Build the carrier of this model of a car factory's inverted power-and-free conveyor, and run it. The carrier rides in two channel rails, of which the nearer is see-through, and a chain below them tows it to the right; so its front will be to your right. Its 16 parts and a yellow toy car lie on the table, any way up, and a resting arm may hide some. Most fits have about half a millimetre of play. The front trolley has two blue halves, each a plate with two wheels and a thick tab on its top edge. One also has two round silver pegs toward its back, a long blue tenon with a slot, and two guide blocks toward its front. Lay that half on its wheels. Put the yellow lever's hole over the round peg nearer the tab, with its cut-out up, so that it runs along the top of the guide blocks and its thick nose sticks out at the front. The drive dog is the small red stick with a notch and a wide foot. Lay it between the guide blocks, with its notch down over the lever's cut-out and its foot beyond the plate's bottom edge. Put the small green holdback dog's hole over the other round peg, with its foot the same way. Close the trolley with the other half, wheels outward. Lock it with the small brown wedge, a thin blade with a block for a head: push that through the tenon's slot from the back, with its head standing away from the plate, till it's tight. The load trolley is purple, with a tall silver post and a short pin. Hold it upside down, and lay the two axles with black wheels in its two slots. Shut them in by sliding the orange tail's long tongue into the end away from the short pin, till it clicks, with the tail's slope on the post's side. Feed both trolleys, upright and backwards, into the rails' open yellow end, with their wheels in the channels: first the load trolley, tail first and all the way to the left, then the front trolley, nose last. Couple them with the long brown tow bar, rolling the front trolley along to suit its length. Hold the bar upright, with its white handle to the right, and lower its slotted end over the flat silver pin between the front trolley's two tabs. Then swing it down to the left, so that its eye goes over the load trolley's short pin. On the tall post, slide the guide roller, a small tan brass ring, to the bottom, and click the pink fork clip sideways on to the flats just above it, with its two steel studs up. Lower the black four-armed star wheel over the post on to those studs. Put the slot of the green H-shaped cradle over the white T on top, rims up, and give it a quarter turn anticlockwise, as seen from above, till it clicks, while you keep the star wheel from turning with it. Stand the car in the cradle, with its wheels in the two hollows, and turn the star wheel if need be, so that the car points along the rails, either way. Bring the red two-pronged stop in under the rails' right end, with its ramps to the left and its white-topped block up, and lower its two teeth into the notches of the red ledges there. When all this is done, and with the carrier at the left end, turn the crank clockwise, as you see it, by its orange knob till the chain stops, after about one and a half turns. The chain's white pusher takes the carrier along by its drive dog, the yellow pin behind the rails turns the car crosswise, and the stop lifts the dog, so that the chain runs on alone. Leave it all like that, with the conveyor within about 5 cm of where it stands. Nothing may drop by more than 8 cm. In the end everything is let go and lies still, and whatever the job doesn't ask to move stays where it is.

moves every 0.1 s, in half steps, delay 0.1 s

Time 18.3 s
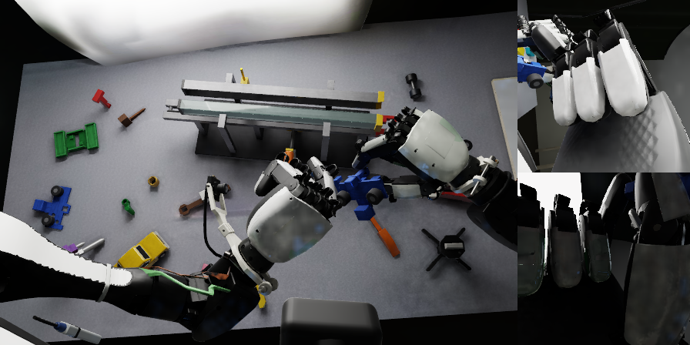C572 R521668300409514460540552425012 L494652301541571557570435530029

L442478540487474500505
L450480533490476500500
L446484531489476499500
L440488531486474496500
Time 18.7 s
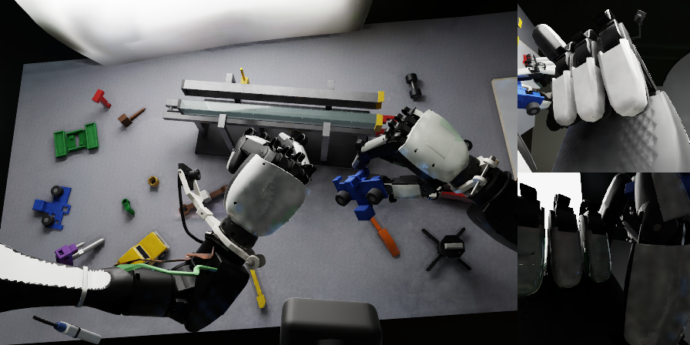C572 R521668300409514460540552425012 L485650307533575557564438545029

L449488523490478498500
L447490520489476496500
L440494521484472493500
L454496517489478493500
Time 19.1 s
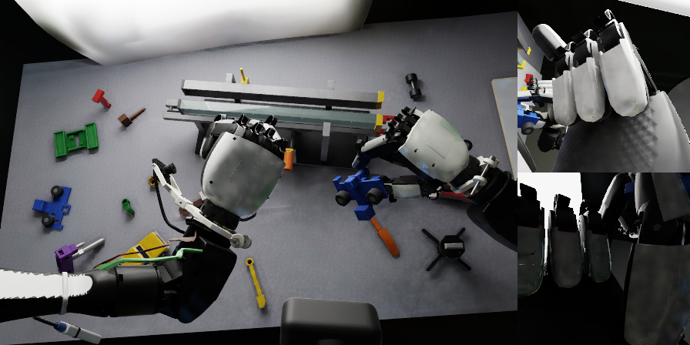C572 R521668300409514460540552425012 L474649311526580554553442561029

L453496512489478493500
L445504511484474490500
L432506512480468485500
L431510510480468485500
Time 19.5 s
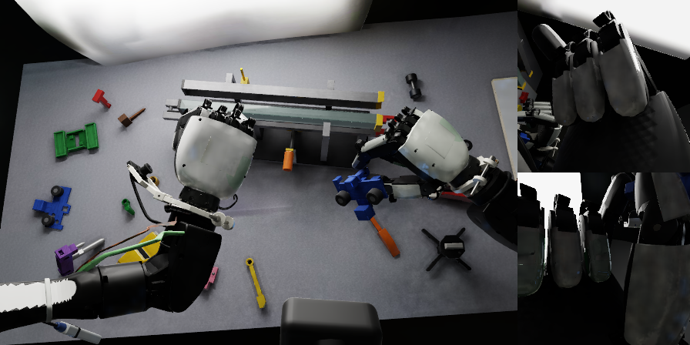C572 R521668300409514460540552425012 L463650313522584550537446575029

L437516508480470485500
L441522504479470484500
R487508497516494500491 L464512503487482490500
R477514493532488498491 L488502504496494495500
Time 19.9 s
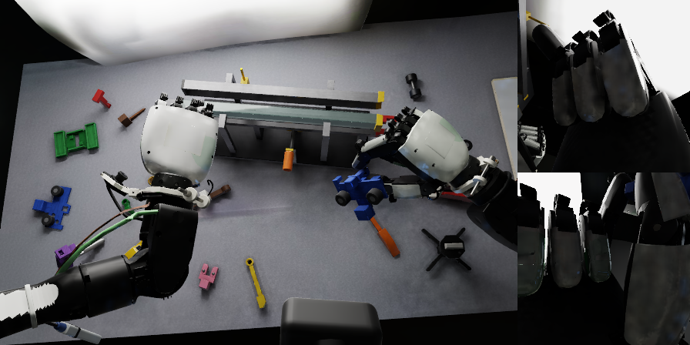C572 R521668300410516460542555428012 L453654314521588542518454587029

R468520490537486498491 L500498503
R467520488534484498491
R468518490533484499491
R468518492536486499491
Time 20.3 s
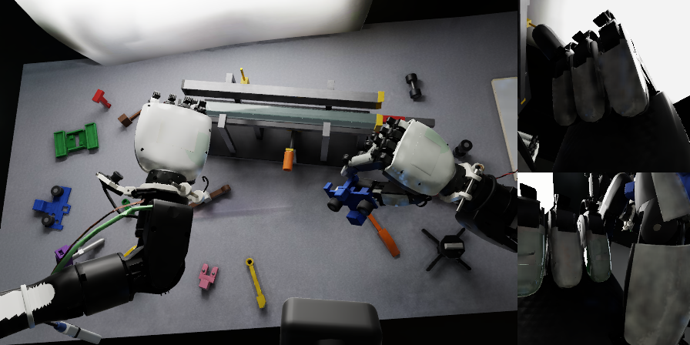C572 R516671298415530456551569449012 L452653314521588542518454587029

R479510496521492501491
R479510494518492500491
R481510495522492498491
R480510498520492499491
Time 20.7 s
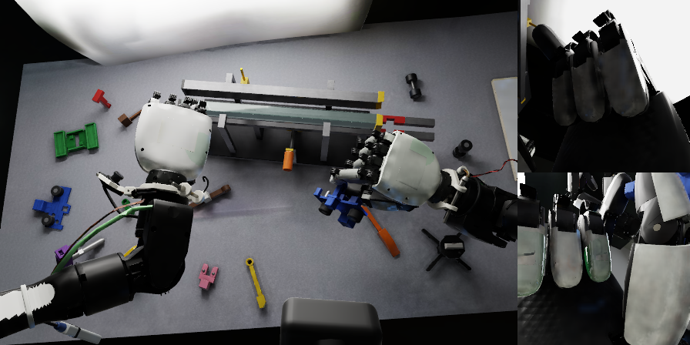C572 R512674297418539457555576465012 L453653314522588542518454587029

R485506497511494501491
R487504497511496501491
R487506497514496499491
R486506499514494499491
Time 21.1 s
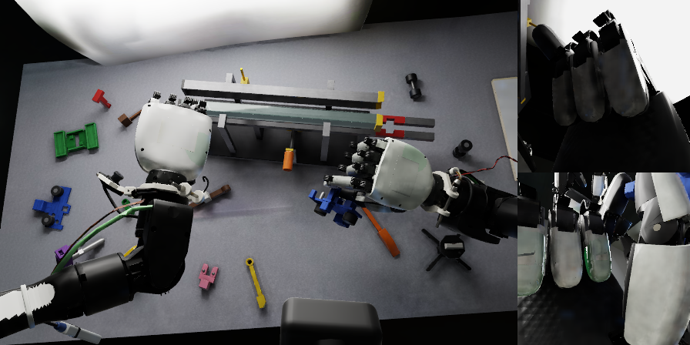C572 R510675297420544458556578474012 L453653314522588542518454587029

R486506499516494500491
R487506500516496500491
R490504498507496499491
R494502499
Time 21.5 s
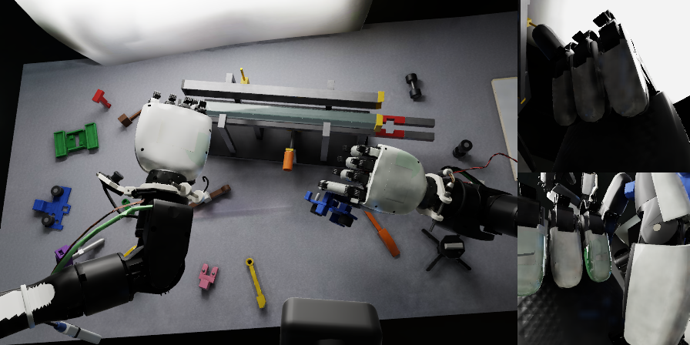C572 R508676296422548459558580483012 L453653314522588542518454587029

hold
hold
hold
hold
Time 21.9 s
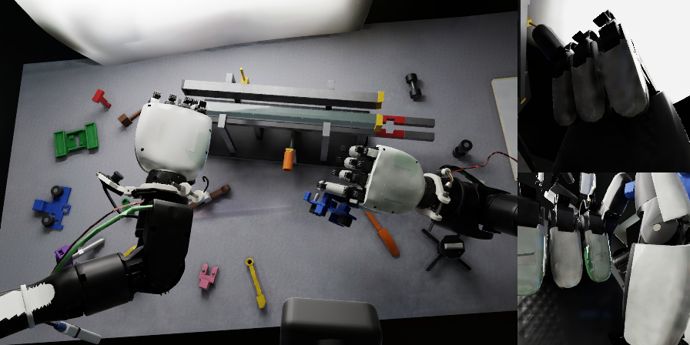C572 R508676296422548459558580484012 L453653314522588542518454587029

R489506496514496499491
R478514492532490498491
R471516490536486497491
R468516492534486498491
R469516494536486497491
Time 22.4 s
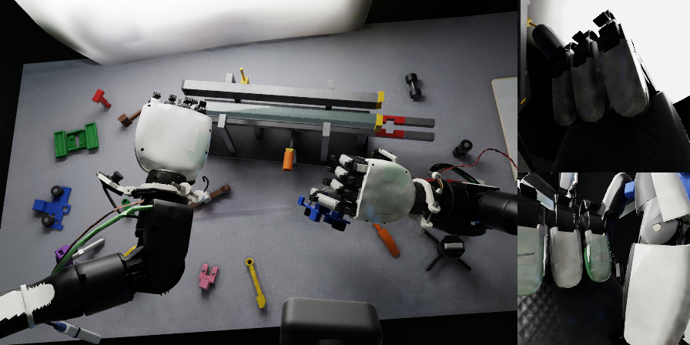C572 R504679295428560465561579507012 L453653314522588542518454587029

R469518494536486497491
R469518494536486497491
R468516495536488497491
R469516494536488497491
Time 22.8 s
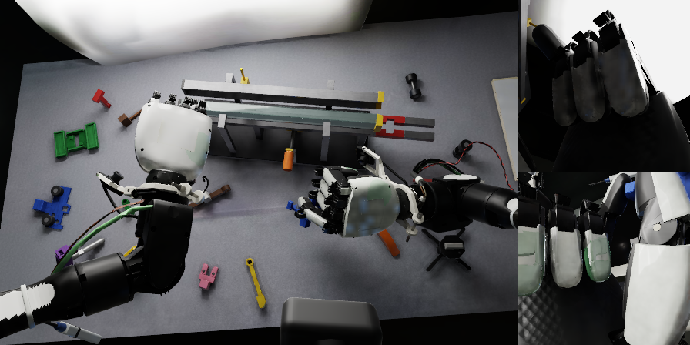C572 R499683293433570476562571533012 L453653314522588542518454587029

R469516494536486497491
R469516494536486497491
R468514495537486498491
R468514495537486498491
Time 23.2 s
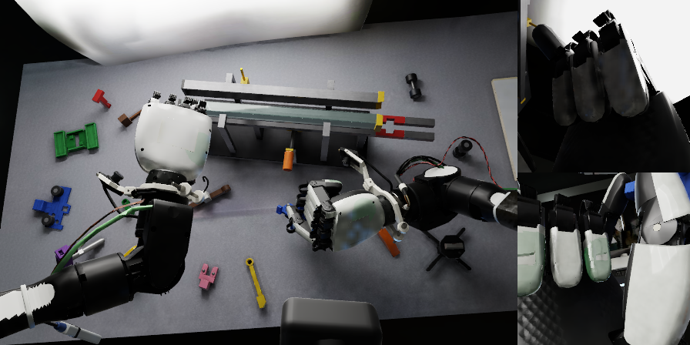C572 R493686291437577488559557557012 L453653314522588542518454587029

R468516495536488497491
R468514495536488497491
R468514492536486497491
R468514492536486497491
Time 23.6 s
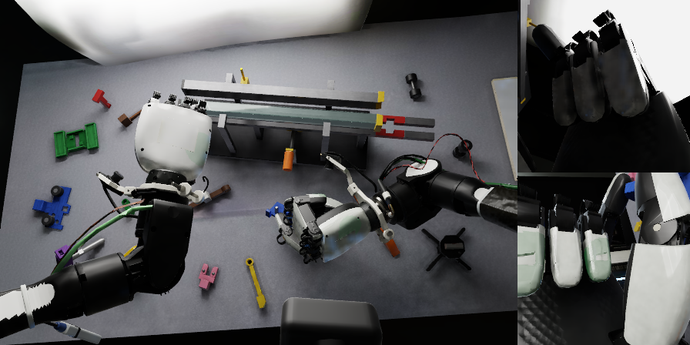C572 R488690289440580502554538575012 L453653314522588542517454587029

R469514494536488497491
R467512491537488498491
R466512489537486498491
R466512489536486497491
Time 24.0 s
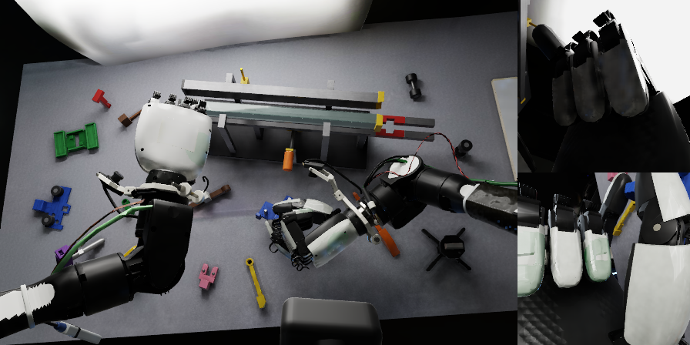C572 R483693288442579518547515587012 L453653314522588542517454587029

R466510489536486497491
R478516495520492499491
R490518498506498501491
R499522498
